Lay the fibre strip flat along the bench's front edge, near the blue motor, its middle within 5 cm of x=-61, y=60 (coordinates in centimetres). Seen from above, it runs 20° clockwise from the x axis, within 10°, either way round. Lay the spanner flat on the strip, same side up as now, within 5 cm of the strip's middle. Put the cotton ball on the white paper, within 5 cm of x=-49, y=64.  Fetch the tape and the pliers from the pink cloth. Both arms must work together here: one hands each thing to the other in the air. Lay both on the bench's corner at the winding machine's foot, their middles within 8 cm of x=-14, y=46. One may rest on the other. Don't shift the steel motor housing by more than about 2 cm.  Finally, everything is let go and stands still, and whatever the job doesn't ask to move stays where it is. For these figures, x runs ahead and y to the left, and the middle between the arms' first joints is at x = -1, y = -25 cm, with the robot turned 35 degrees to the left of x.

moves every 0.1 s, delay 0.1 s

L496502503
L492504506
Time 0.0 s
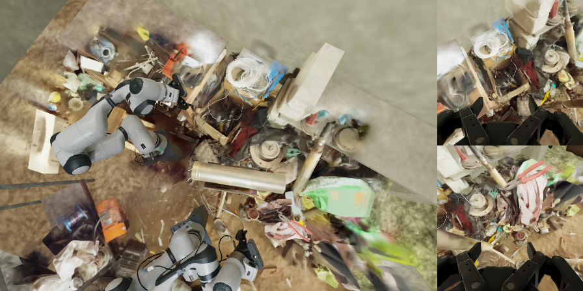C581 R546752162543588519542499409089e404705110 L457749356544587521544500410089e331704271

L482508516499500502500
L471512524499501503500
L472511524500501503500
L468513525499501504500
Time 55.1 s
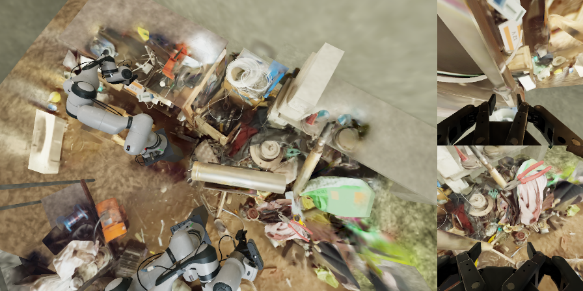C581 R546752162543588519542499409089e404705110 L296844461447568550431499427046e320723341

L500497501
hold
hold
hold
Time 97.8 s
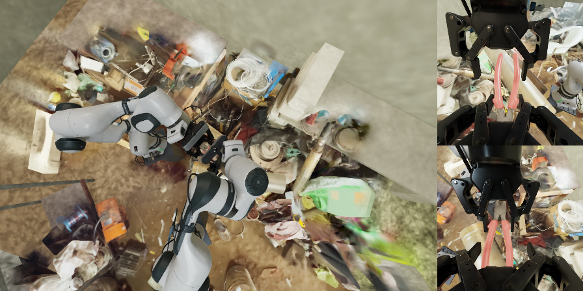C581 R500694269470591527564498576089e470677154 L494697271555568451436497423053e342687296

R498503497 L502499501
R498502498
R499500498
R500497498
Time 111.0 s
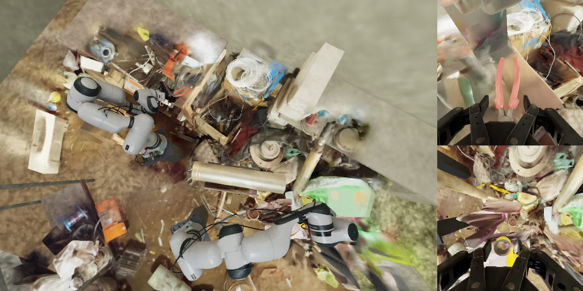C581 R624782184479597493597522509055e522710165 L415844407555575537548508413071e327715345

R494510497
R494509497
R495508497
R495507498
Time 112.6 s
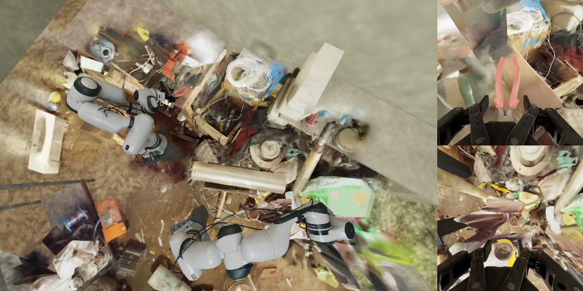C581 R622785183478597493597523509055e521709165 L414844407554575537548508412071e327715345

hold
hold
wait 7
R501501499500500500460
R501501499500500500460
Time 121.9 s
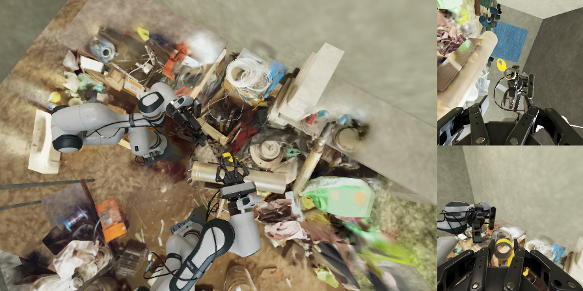C581 R511684268478527594598503522041e444679120 L490688279564490424515404525071e331695297

R485501501503501497490 L513504501496496503500
R485501501503502497490 L513504501496496503500
R484502502503502497490 L514503500495495503500
R485502500503501496490 L513503501496496503500
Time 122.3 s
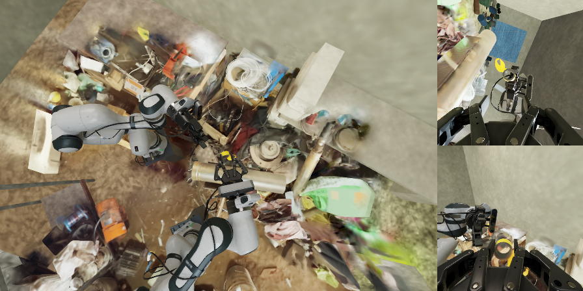C581 R510684269478526594598504522041e444679120 L491687277565488425515405528071e332694297

R487502498503501496490 L511505503497496503500
R489502496502501496490 L510506506498496502500
R490501496502502496490 L510506507499496502500
R490501496502502497490 L509506506499496502500
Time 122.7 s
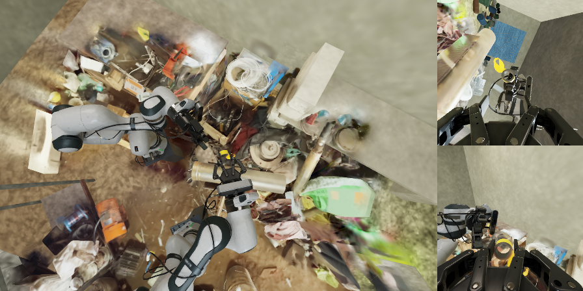C581 R509684270478525594598503522041e444679120 L491687276565487425516406530071e332694297

R490501496502501497490 L509506506499496502500
R490502495501501497490 L508505505499497502500
R493501496 L505504503
R496501497 L503502502
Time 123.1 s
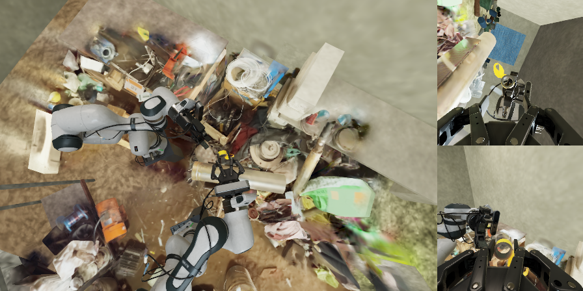C581 R507685270479524595598501521041e443680118 L493688277568488427516406531071e332694298

hold
hold
R502500502
R502500502
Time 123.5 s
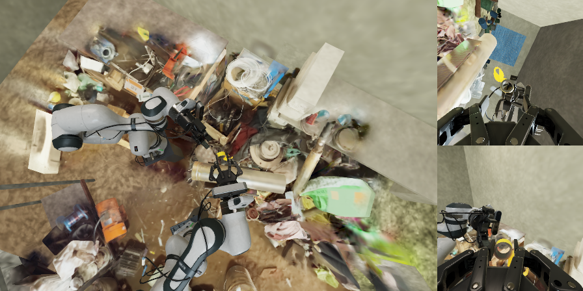C581 R506685269480524595598500520041e441680116 L494689278568488428517406531071e333693298

R502500503
R502500503
R502499502
R502499502
R502498502
R502497502
R501497501
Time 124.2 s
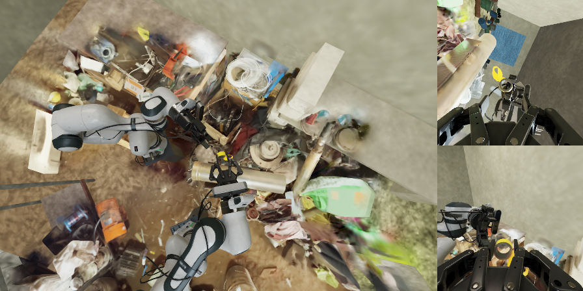C581 R506685269480525595598500520041e441680117 L494688278568488428517406531071e333693298

R501497501
R501498501
hold
hold
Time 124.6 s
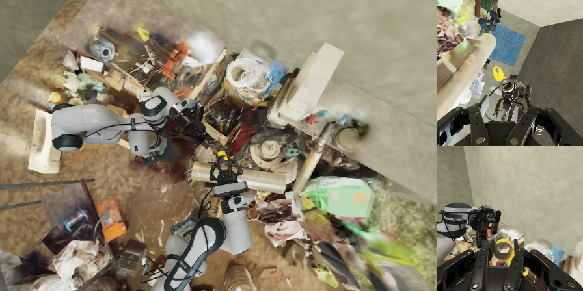C581 R506685269480524595598500520041e442680117 L494688278568488428517406531071e333693298

hold
hold
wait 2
L501500498500500500483
L503500496500500500483
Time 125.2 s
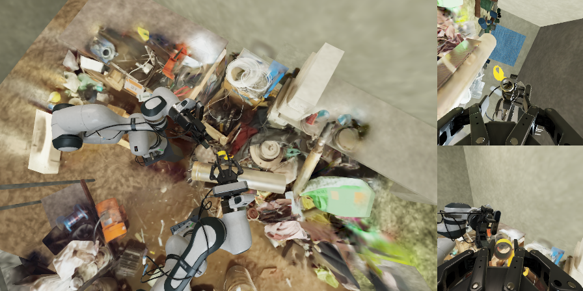C581 R506685269480525595598500520041e442680117 L494688278568488428517406531070e333693298

L510499489500501500486
L516498483
L523498479
L527499478
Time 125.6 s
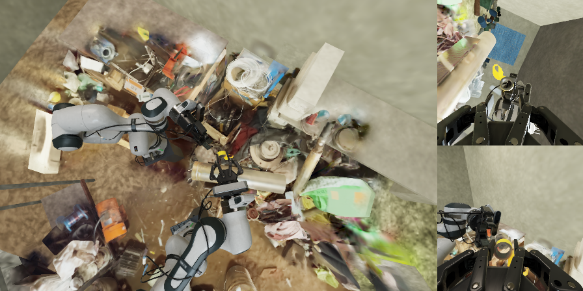C581 R506685269480525595598500520040e442680117 L495688275567487427517407532054e334692299

L526499481
L524500484
L520500487
L517500489
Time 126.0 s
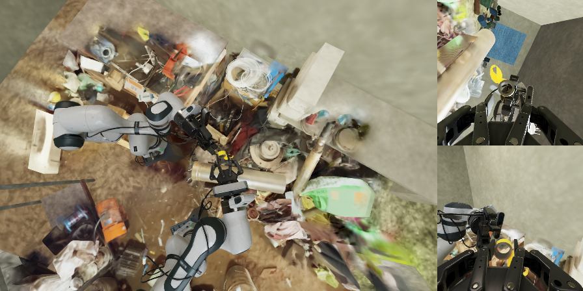C581 R506685269480524595598500520040e442680117 L500687270567487427517407532054e338689300

L515500490
L512500493
L511500493
L511500493
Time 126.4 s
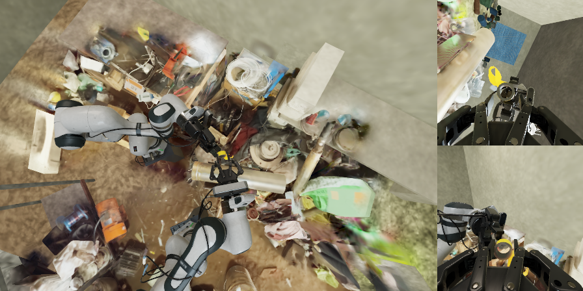C581 R506685269480524595598500520040e442680117 L503687268567488427517407532054e341687300

L510500494
L510501494
L509501495
L508502496
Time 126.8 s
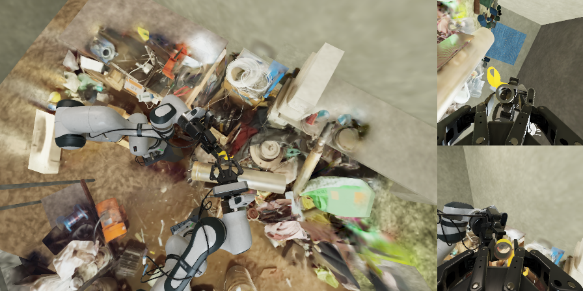C581 R506685269480524595598500520040e442680117 L504686267567488427517407532054e342686300

L506502497
L506502498
L505501498
L505501498
L504501498
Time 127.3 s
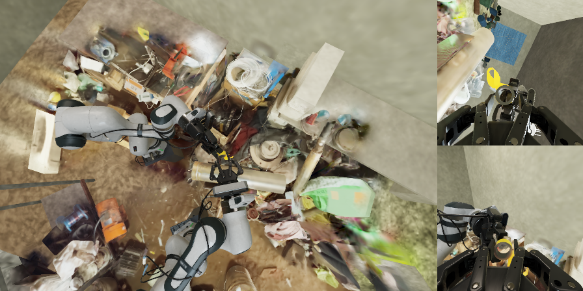C581 R506685269480524595598500521040e442680117 L505686266567488427517407531054e343686300

L503501498
L502501499
hold
hold
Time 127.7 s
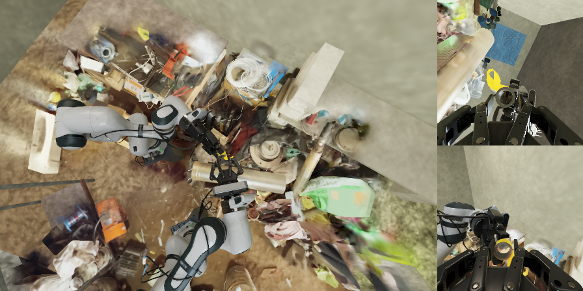C581 R506685269480524595598500521040e442680117 L506687265567488427517406531054e344685300

hold
hold
L499500501499500500460
L499500501499500500460
L499500501500500500460
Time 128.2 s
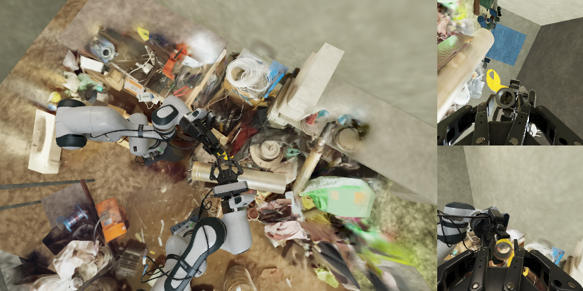C581 R506685269480524595598500521040e442680117 L507687266568488427517407531047e344685300

L499500500500500500460
L499500501500500499463
L499500501500500499463
L499500501500500499463
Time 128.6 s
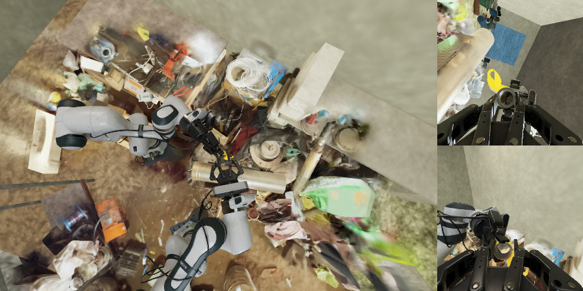C581 R506684269480524595598500521040e442680117 L507687265568488427517407531037e344685300

hold
hold
hold
hold
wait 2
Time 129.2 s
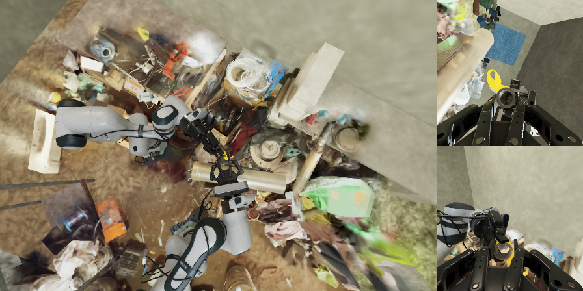C581 R506684269480524595598500521040e442680117 L507687265568488427517406531037e344685300

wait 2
R499501500500500501530
R499501500500500500530
R499501500500500500530
R500500500500500500522
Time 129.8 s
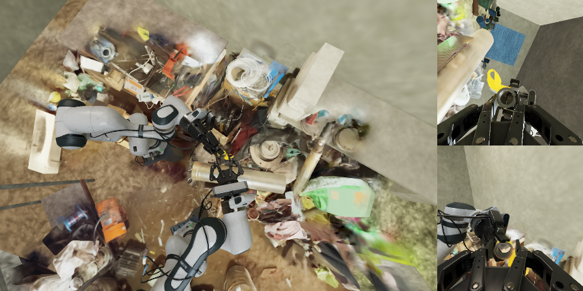C581 R506685269480525595598500521052e442680117 L507687266568487428516406531037e344685300

R500498500500500500513 L498500497
R500498500 L498500496
R500498500 L498500496
R500498500 L499500497
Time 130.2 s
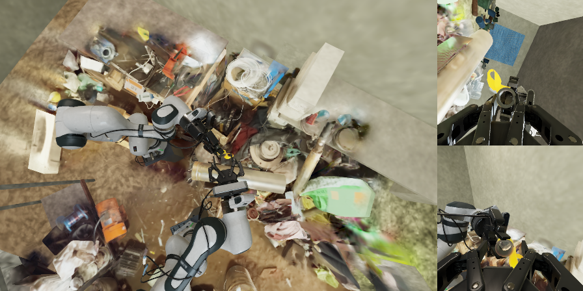C581 R506685269480525595598500521070e442680117 L507687266568487428515406531037e344685300

R501498500 L499501497
R501498500 L499501498
hold
hold
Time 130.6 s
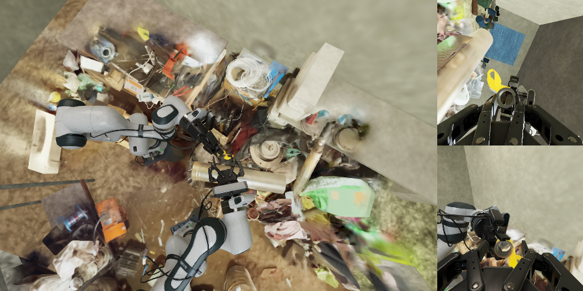C581 R506685269480525595598500521070e442680117 L506687266567487427515406531037e344685300

hold
R502498496
R503497491
R506493477 L500500502
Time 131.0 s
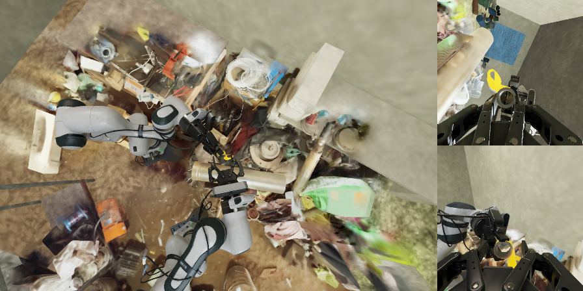C581 R506685269480524595598500521070e442680117 L506687265567487427516407532037e344685300

R508491463 L499501503
R507493466 L499501503
R506493461 L493502510
R504495459 L487503517
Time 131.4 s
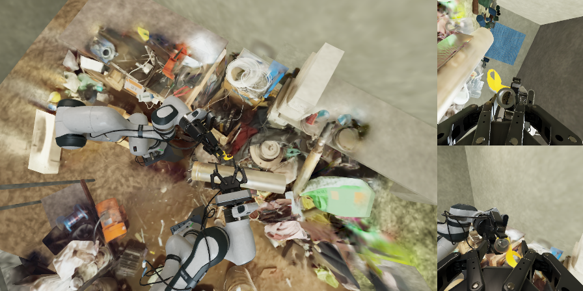C581 R509681261480524595598499521070e440682114 L506687265567487427516407532037e344686300

R503499468 L488502517
R502501474 L480505524504501500490
R500503481 L475507530507501499490
R500505488 L477507529507501499490
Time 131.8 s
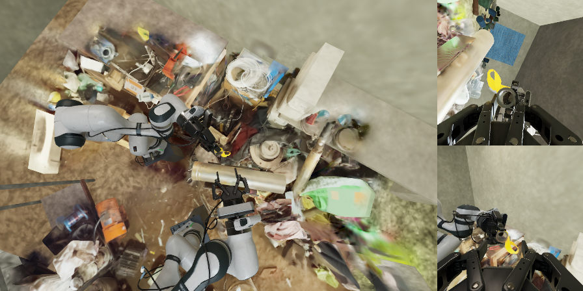C581 R510678252480524595598499521070e437684110 L502687271567488427516406530037e340688300

R500506492 L475510534511502498490
R501506495 L474513535515503497490
R501506496 L479511529513503497490
R501506496 L480512533516503496490
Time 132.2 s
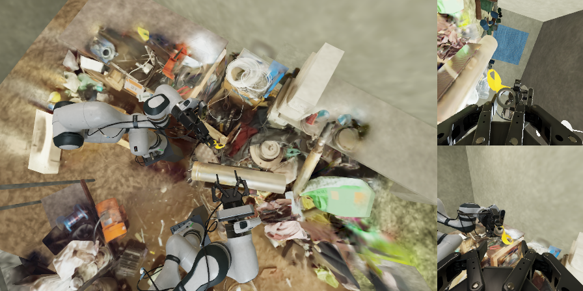C581 R510678251480524595598499521070e436684109 L495690280566495425514403519037e335691300

R501505496 L479514534520504495490
R501504496 L484512529517504496490
R500503497 L484510533519504495490
R499501499 L483511536522504494490
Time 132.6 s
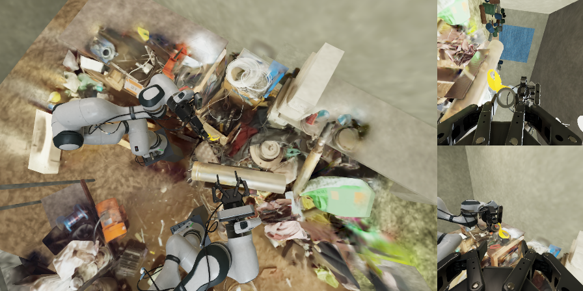C581 R510680250480525595598500521070e436685109 L489694288563505422512401504037e334693299

R499500500 L488509530519503494490
L486509535520503494490
L484512537522504493490
L486510532519504495490
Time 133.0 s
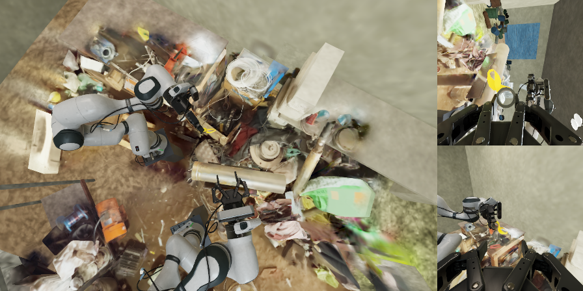C581 R510680250480525595598500521070e436685108 L483697296561517422507401484037e333693298

L484513535518504495490
L481516535519504495490
L481518535518504495490
L477520536518504495490
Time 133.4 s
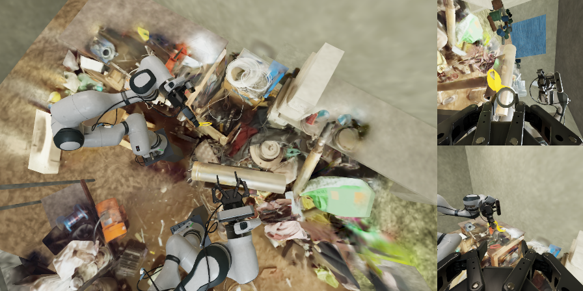C581 R510680250480525595598500521070e436685108 L478702304559527424503405468037e332693298

L474522536518504495490
L472525537518504495490
L478519529514503496490
L477519529513503496490
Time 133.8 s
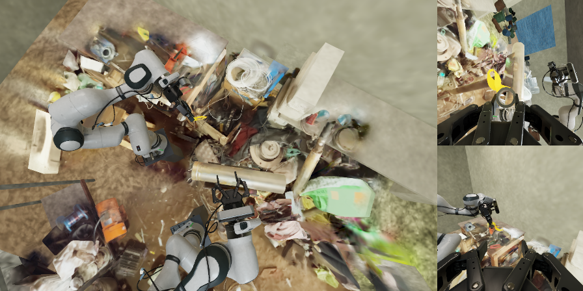C581 R510680250480525595598500521070e436685108 L472708312558535427499410456037e331695297

L475522530514503496490
L471526533516504495490
L476521528513503496490
L475522528513503496490e497504491
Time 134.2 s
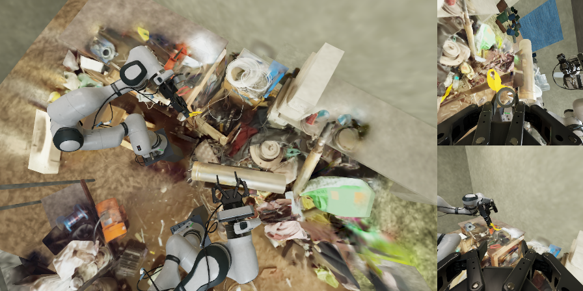C581 R510680250480525595598500521070e436685108 L465714319558543430495417445037e330696295

L473525529514504496490
L470529532516504496490
L475523527513503496490
L474523527513503496490
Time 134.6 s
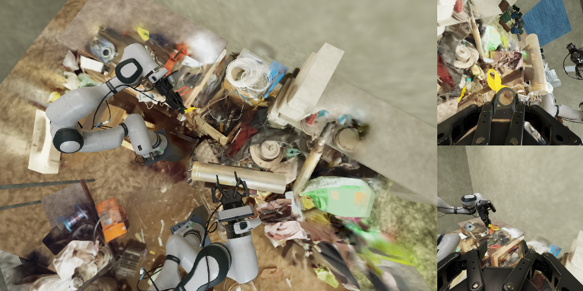C581 R510680250480525595598500521070e436685108 L457721328557550435491425434037e328698293

L472524528514504496490
L469528532516504496490
L474523527513503496490
L473523527513503496490
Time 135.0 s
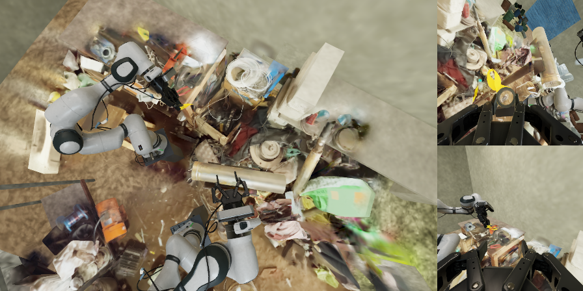C581 R510680250480525595598500521070e436685108 L451727334558556440487434426037e327700291

L472525527514504496490
L468528531516504496490
L474522525513504497490
L473522526513504496490
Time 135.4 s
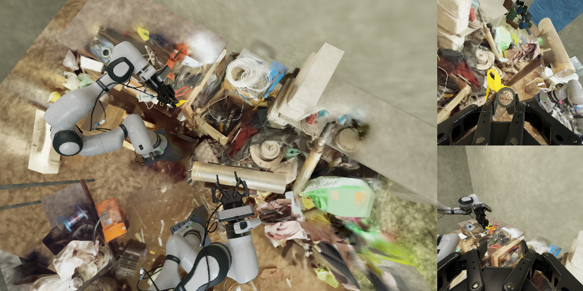C581 R510680250480525595598500521070e436685108 L444733341558561446484444419037e325702289

L472524527514504496490
L469528532515504496490
L474523527512503497490
L474523528513503496490
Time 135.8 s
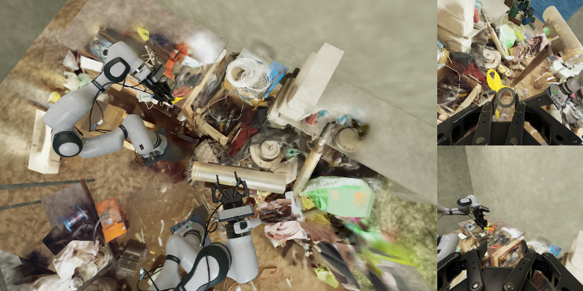C581 R510680250480525595598500521070e436685108 L436740348558566452479454413037e323705287

L474525529515503496490
L471528533517503496490
L477523528514502496490
L477523529514502495490
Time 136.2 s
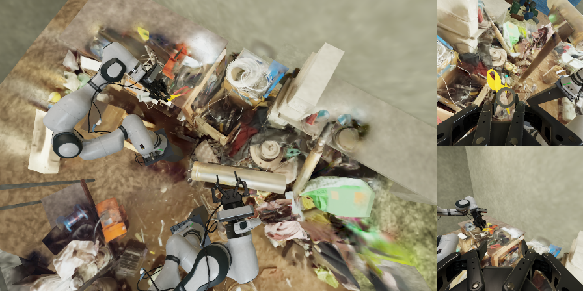C581 R510680250480525595598500521070e436685108 L427747356558570459475467409037e322708284

L476524531515502495490
L472528535517503495490
L477523529514502496490
L477525528514502496490
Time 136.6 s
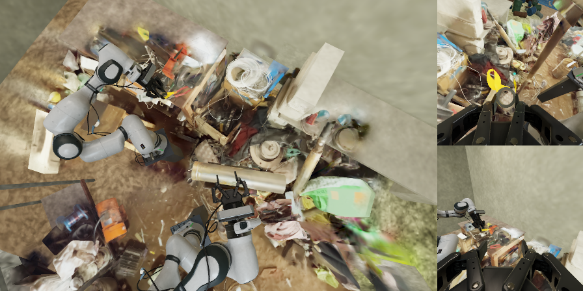C581 R510680250480525595598500521070e436685108 L421753362560572465473478406037e320710282

L478528529514502496490
L475533532515502496490
L481526526512501497490
L484530523511500498490
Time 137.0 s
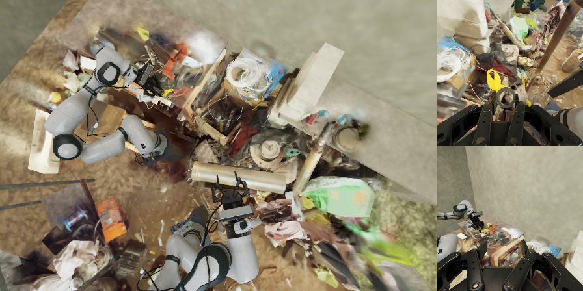C581 R510680250480525595598500521070e436685108 L414761370562574473471490405037e319713280

L487535522510498499490
L487543523510498499490
L489548521509496499490e497507495
L491551519508495500490e499504497
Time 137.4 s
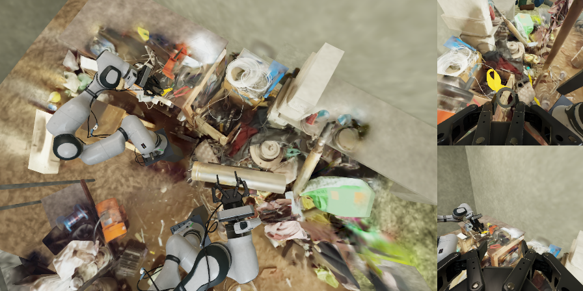C581 R510680250480525595598500521070e436685108 L411771375564575480473497404037e318715279

L493552518507495500490
L495541514505496500490
L494542514505496501490
L492546516505495502490
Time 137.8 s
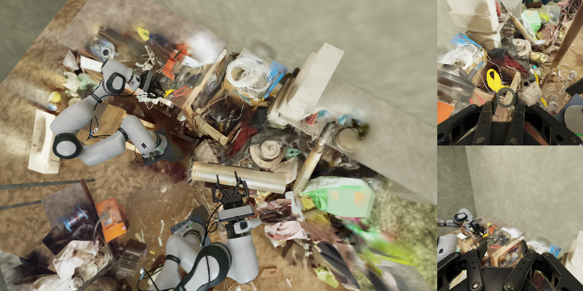C581 R510680250480525595598500521070e436685108 L411782378566574485477501403037e318716278

L490552517505495503490
L490545514504496503490
L490546514504496503490
L490548516505496504490
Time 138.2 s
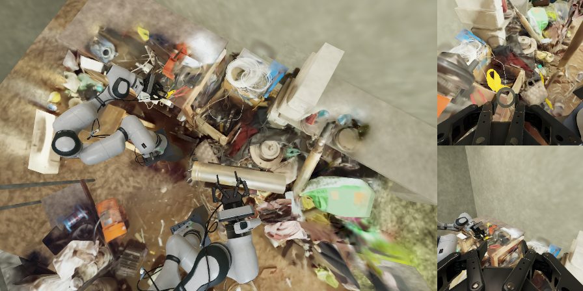C581 R510680250480525595598500521070e436685108 L411793380567574491483503402037e318715280

L490553517505495504490
L492545515504497504490e500488526
L493547514504497504490e499488533
L493548516504497504490
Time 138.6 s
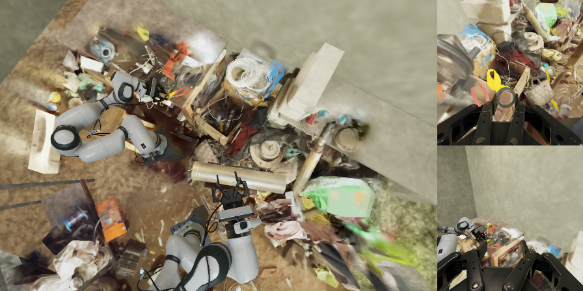C581 R510680250480525595598500521070e436685108 L410806383567574497489505401037e318712285

L493553517505496504490
L492542513504498504490
L496543512504499505490
L500545513504499505490
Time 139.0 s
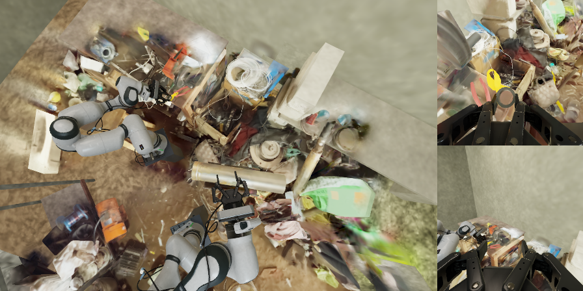C581 R510680250480525595598500521070e436685108 L411817386568574501494507400037e316712295

L500541513504499505490
L508542511503500505490
L512539511503501506490
L507532511503501506490
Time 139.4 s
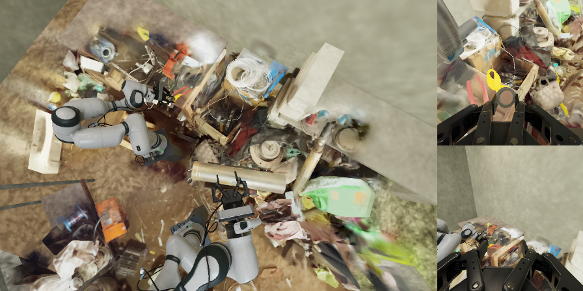C581 R510680250480525595598500521070e436685108 L416826387568573503496507400037e316711307

L507530512503502506490e509500550
L504528514503501506490e510501545
L503526514503500505490
L500520513503500504490
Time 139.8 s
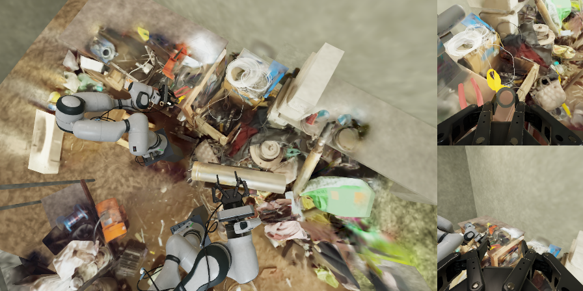C581 R510680250480525595598500521070e436685108 L422833387567574502494508400037e317712320

L498518513503500504490
L496517513503499504490
L495517513503499504490
L495516513503499504490
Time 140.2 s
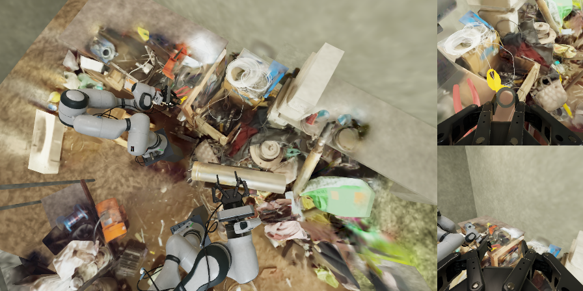C581 R510680250480525595598500521070e436685108 L425838387567574502495507400037e319714328

L494515513503500504490
L492515513503500504490
L491514513503500503490
L490512513503499503490e502505510
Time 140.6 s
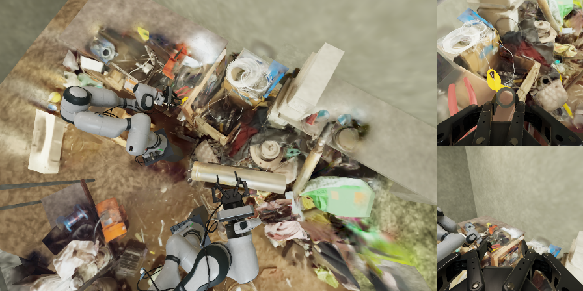C581 R510680250480525595598500521070e436685108 L425841387566575501494507400037e320715332

L491510513504499503490
L492508513504499502490
L494506513503500502490
L494505513503500502490
